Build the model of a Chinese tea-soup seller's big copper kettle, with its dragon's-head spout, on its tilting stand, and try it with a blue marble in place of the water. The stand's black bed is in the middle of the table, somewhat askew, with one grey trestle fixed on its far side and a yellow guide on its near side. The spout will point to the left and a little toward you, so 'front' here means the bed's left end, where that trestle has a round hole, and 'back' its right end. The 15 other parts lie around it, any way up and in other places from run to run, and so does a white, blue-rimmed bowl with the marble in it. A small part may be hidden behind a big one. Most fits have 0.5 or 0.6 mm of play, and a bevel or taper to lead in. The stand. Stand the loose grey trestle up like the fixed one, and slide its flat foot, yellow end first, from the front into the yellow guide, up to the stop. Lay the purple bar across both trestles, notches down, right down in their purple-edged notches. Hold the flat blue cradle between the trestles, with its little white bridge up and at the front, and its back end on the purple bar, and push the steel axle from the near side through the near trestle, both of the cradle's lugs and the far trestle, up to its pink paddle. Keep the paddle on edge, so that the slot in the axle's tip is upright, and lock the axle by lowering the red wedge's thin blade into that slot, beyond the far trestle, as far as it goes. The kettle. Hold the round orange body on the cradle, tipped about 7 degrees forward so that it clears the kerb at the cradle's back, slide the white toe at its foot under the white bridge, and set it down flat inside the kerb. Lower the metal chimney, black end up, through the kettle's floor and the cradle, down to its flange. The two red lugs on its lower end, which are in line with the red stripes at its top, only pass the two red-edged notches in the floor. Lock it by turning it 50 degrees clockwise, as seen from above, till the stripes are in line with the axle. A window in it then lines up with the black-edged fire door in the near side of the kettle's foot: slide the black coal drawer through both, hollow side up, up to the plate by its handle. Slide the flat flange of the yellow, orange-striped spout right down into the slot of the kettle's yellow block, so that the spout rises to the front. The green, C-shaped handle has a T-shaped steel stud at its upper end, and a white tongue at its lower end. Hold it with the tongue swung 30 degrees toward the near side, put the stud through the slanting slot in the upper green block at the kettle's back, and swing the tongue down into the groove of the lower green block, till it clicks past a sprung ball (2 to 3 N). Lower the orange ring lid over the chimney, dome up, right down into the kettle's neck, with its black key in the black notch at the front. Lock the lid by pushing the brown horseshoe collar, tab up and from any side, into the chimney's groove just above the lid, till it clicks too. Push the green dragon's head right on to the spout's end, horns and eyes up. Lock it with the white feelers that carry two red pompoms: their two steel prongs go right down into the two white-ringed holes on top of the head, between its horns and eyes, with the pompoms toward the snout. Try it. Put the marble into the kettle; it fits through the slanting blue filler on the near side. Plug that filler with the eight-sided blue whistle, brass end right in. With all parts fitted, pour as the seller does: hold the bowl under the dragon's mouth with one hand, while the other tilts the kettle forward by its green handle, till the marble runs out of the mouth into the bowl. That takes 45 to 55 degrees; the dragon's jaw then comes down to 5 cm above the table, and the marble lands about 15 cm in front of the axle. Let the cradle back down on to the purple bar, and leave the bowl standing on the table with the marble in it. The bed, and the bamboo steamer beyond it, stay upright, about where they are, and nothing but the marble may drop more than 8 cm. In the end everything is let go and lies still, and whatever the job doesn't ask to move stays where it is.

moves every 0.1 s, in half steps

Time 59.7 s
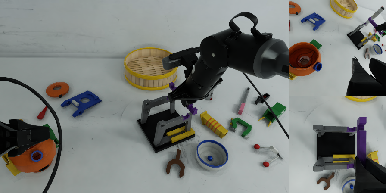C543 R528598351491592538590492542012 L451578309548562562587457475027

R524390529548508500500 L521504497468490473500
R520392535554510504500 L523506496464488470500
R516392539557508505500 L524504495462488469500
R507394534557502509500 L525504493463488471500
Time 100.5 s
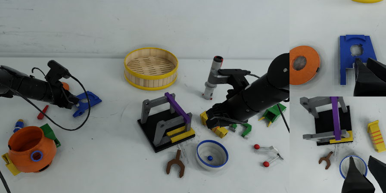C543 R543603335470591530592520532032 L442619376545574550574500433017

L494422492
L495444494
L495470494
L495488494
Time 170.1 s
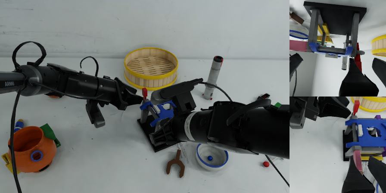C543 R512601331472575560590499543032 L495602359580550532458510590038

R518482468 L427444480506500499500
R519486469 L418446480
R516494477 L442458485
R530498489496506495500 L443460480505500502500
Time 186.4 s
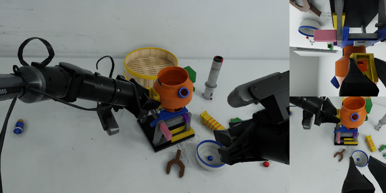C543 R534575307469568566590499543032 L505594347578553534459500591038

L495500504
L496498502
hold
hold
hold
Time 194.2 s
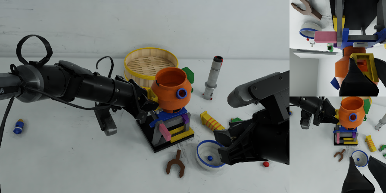C543 R534575307469568566590499543032 L504594346576556534459500591038

L497502503
L495500504
L494500505
L493500503
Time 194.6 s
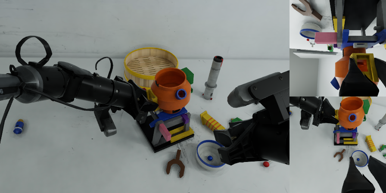C543 R534575307469568566590499543032 L504595346576555534459500591038

L490500502
L491500500
L489502501
L487502500
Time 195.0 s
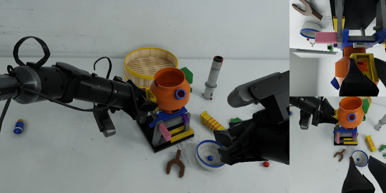C543 R534575307469568566590499543032 L503594346576555535459500591038

L485504500
L487502501497500508490
L493502503494500516490
L495500504491498519490
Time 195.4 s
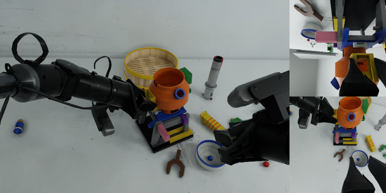C543 R534575307469568566590499543032 L503594345575557534458501591038

L499502507493498523490
L498504505495498518490
L496506506498500510490
L495508504
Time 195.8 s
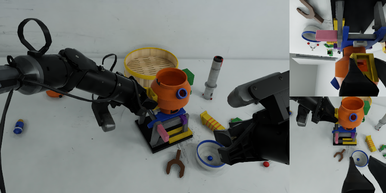C543 R534575307469568566590499543032 L503593345570564532458500591038

L495508504
L495508504
L495508504
L496508506
L495508504
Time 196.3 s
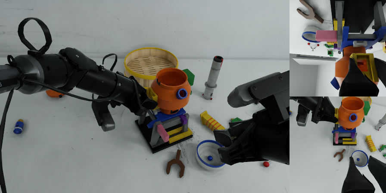C543 R534575307469568566590499543032 L503593345570564532459500591038

L495508504
L495506504
L495506504
L495506504
L495506504
L497504503
L497504503
L496504502
L498504501
L498504501
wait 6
L499502503502498495490
L502502504506498489490
L503502503508500483490
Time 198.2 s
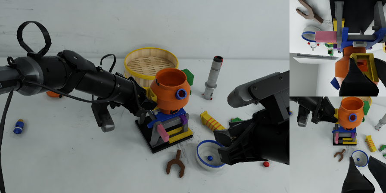C543 R534575307469568566590499543032 L503594346572562532459500591038

L506500504509500481490
L514494502507500486490
L521490503505500491490
L522490499501500493490
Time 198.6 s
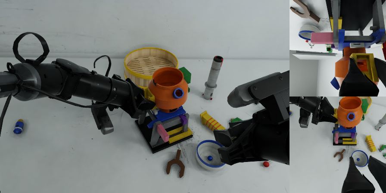C543 R534575307469568566590499543032 L502594347575557534459499591038

L521490497
L518490496
L520490495
L519490494
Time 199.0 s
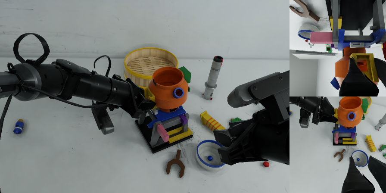C543 R534575307469568566590499543032 L502594347575556535458500591038

L519490494
L515490495
L513490494
L511492495
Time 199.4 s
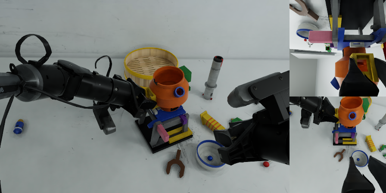C543 R534575307469568566590499543032 L503595348575556536457500590038

L509492496
L506492495
L505492498
L504492498
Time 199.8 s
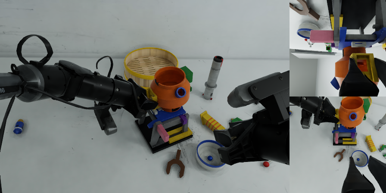C543 R534575307469568566590499543032 L504594347575556535458500591038

L502494499
L502494499
L500494500
L500494500
L500494500
L500496500
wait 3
L493494499
L489492496
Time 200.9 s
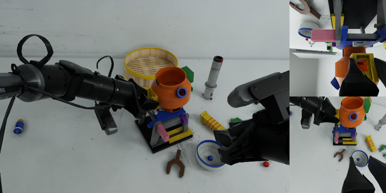C543 R534575307469568566590499543032 L504594347576555534458500591038

L489492496
L491498495
L489506496
L489508496
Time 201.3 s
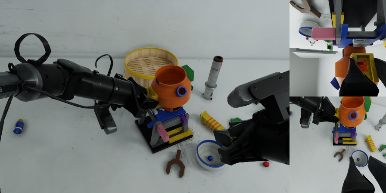C543 R534575307469568566590499543032 L504593347576555534459500591038

L492506497
L494504496
L494504496
L495502498
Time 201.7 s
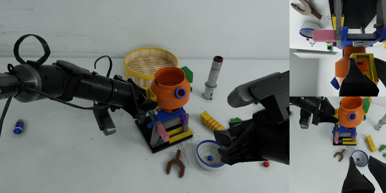C543 R534575307469568566590499543032 L503594346576555534459500591038

hold
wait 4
L500504500
L498508501
L497506499
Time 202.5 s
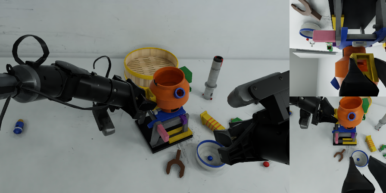C543 R534575307469568566590499543032 L503594346576555535459500591038

L497504499
L497504499
L496502500
L495500498
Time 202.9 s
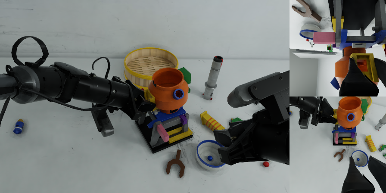C543 R534575307469568566590499543032 L502595346576555535458500591038

L493500499
L492500497
L492500497
L491500495
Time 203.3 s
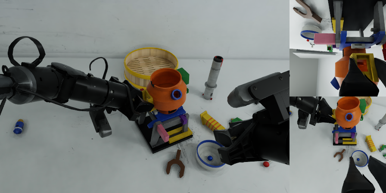C543 R534575307469568566590499543032 L501595345576555534458500591038

L491500495
L497500497499500507490
L503498501495500513490
L506498504493500519490
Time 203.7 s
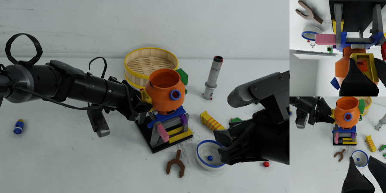C543 R534575307469568566590499543032 L500594345574558533458501591038

L505498506495500522490
L505502506497500517490
L502502505498500510490
L502504505
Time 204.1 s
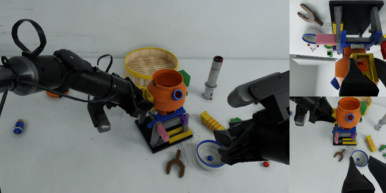C543 R534575307469568566590499543032 L501594345570564532458500591038

L502504505
L502504505
L502504505
L502504504
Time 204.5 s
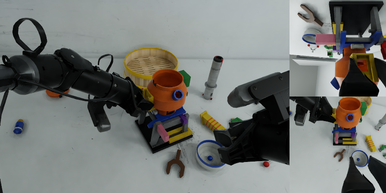C543 R534575307469568566590499543032 L501594345569565531459500591038

L502504504
L502502504
hold
hold
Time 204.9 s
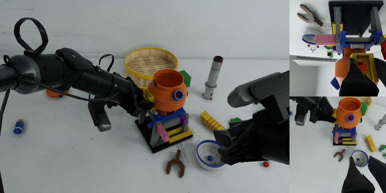C543 R534575307469568566590499543032 L501594345569565531459500591038

hold
hold
R499496531497500499500 L500504500500500500526
R499490560495502498500 L497504499500500500526
R495484581496504500500 L497508499500500500517
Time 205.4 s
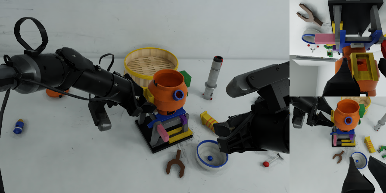C543 R535575310470569566591500542032 L501593346569565532459499591061

R498486587 L497508497
R504490591500504500500 L497508497
R509488593501504502500 L497510497
R507490567 L497510497
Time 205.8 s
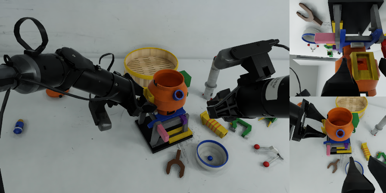C543 R535574326472572564592500539032 L501593346570564532459499591062

R512492565503502501514 L489504496
R518492573503504503514 L483498492
R523492589505504502506 L478492490
R516492568 L481494491
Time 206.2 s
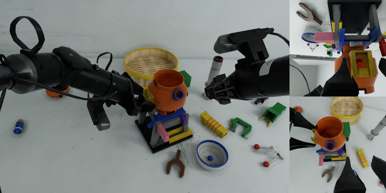C543 R538574337473571565593501537045 L500592346569564533458499591062

R521494565505504502500 L477492488
R528496571505504502500 L475492483
R535496585508506503500 L473488479
R525496564505504502500 L479494483
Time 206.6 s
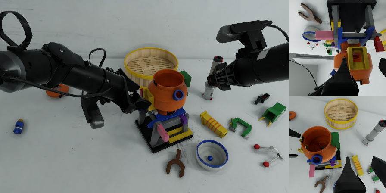C543 R542575347474570566594501535045 L497589345570563534458498591062

R529498564507504501500 L479494483495502504500
R536500569507506501500 L476492482495500504500
R544502581507506501500 L471490480
R533500562507504501500 L477494484
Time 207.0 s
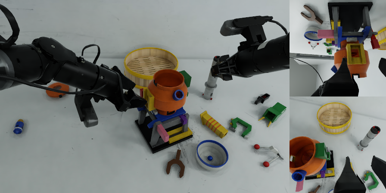C543 R548576358476569568595501532045 L494586343569564534458498591062

R534504559507504501500 L471504498491496500500
R539508566509506500500 L462512513488490497500
R548510577509508500500 L454514523485484496500
R538506560507506501500 L468512517487488495500
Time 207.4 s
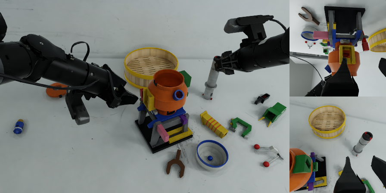C543 R553579367478567570596501530045 L488586346568564536453501588062

R536512559507506501500 L469512519486486493500
R532516560507504501500 L468510521488486492500
R533518562508506498500 L469510523488486492500
R532518556506506499500 L471508522489486494500
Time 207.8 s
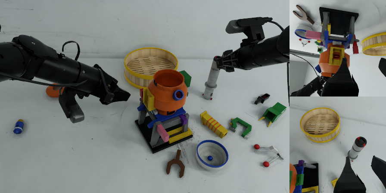C543 R558583376479566572596501527045 L483587350567564538446507584062

R523508540506504499500 L482506513491490495500
R515498524 L481506511490492493500
R510494513 L477508513490492493500
R507492510 L477508513490490493500
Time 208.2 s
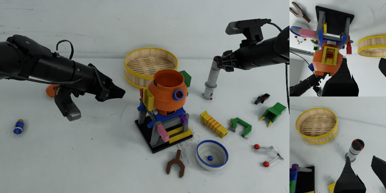C543 R559585379479565573596500527045 L480588352566564540442511581062

R509492509 L481506511493492494500
R509492509 L484504509493494494500
R508494507 L484506509493494494500
R504496505 L484506509491494495500
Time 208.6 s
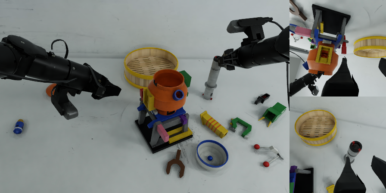C543 R560584380480564574596500526045 L477588354566563541439513578062

L484506509491494495500
L489506505494496496500
L494506501495498498500
L497506499
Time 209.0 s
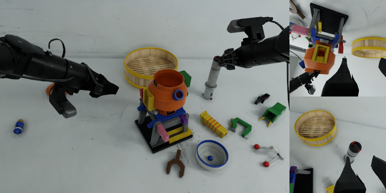C543 R560584380480564574597500526045 L476588355565563542437515576062

L499506498
L499506498
L499506498
L499504498
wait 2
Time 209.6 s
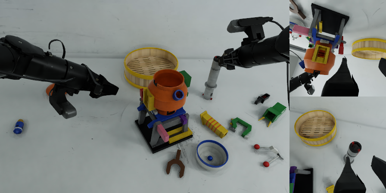C543 R560584380480564574597500526045 L476589355566563541437517576062

hold
hold
R494514516
R491526528
R489532534
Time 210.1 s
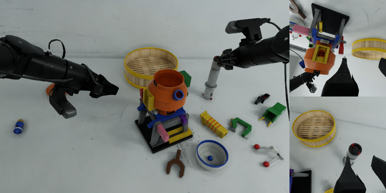C543 R560586383481564574597500526045 L476589355566563541437517576062

R488524521
R489518518
R488514517
R486512517
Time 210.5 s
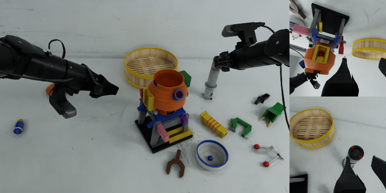C543 R561590386481564574597499525045 L476589355566563541437517576062

R485512516
R484510514
R486506508
R486508508
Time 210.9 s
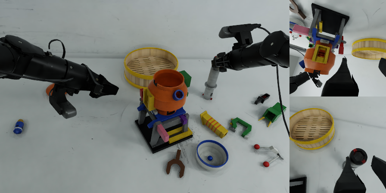C543 R560592389481564574597499525045 L476589355566563541437517576062

R486508508
R487508510
R487504506
R489502501
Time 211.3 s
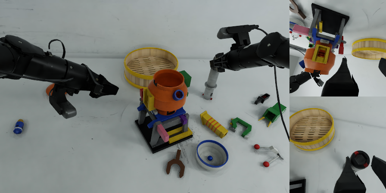C543 R559593390481564574597500525045 L476589355566563541437517576062

R488500499
R488500499
R490500498
R490500498
R491500500
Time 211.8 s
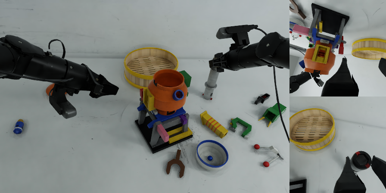C543 R558593390480564574597500525045 L476589355566563541437517576062

R495500498
hold
hold
hold
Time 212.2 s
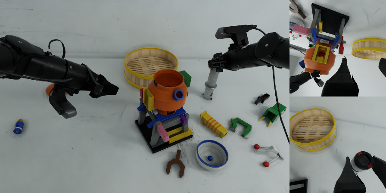C543 R558593390480564574597500526045 L476589355566563541437517576062

R500498500500502500473
R500498500500502500473
R503474497500502500486
R504452494500500500489
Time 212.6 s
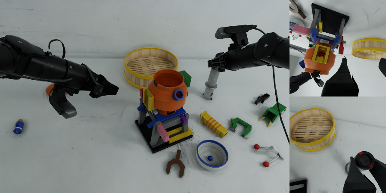C543 R558593390481565574597500525030 L476589355566563541437517576062

R505434491500500500489
R505414491503500501489
R505420496507500501490
R504436498509502500490
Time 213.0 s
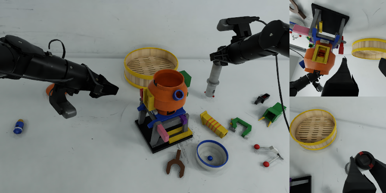C543 R558587388481567572597500526030 L476589355566563541437517576062

R504456500509502500490
R503466501507502501490
R503466501507500501490
R503466501507500501490
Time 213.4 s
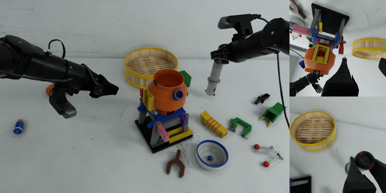C543 R558586388481566572597500525030 L476589355566563541437517576062

R503470501
R501478502
R501488502
R501496502
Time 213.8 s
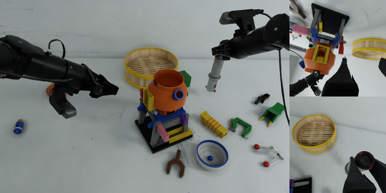C543 R558583388481564574597500526030 L476589355566563541437517576062

R502500499
hold
hold
hold
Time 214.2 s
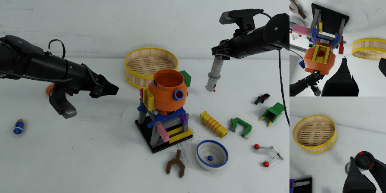C543 R558582388480564574597500526030 L476589355566563541437517576062

hold
R494472496 L495498498503502503500
R482444495500496500490 L489496496507504506500
R477426493500494500490 L487494495510508508500
R472416486502492499490 L490494493510506507500
